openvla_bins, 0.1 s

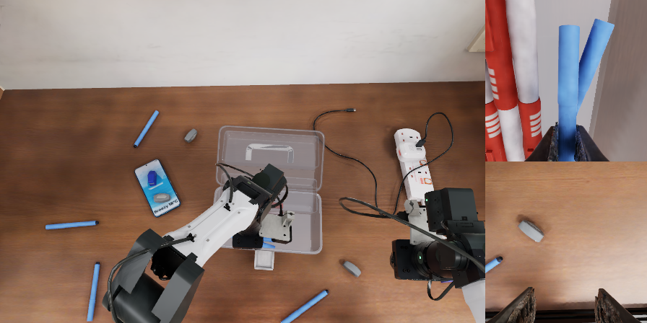R 316 195 680, 2 30 95, 100 3 -3, 39. L 12 180 846, 1 46 89, -4 89 -46, 10. Camera 878, -2 -45 -89

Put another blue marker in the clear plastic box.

128 128 128 128 128 128 109 128 126 128 133 136 126 0
